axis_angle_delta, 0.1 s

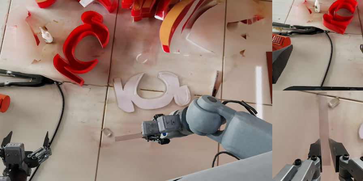R 217 16 90, 5 52 -85, 99 -10 0, 15. L 300 335 230, 78 -22 -58, -27 -96 -1, 101. Camera 126 68 1202, 21 -6 -98, -26 -96 0

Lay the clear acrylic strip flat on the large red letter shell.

right position: 0.7 0.5 0.6; rotation: 0.85 -0.45 0.27 0.4; gripper: 0.0
